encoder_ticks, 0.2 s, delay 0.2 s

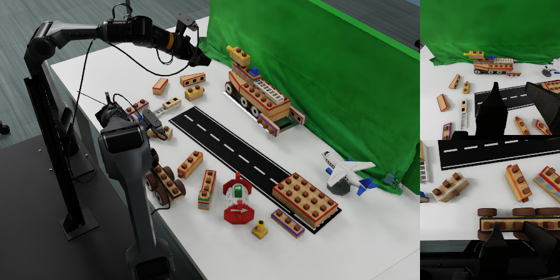R joints 76 108 -75 -27 58 88, 174 49 76, 40 2 -92, 1 -100 -2, 51. L joints -34 88 -84 35 47 -46, 414 139 291, 80 -3 -60, -2 -100 3, 58. Camera -192 -832 994, 41 62 -67, 84 -55 0
2909,3277,1193,1736,2703,3053,51,1666,3054,1092,2442,2577,1522,58

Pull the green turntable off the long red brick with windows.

2928,3244,1154,1763,2780,3027,50,1666,3054,1092,2442,2577,1522,57
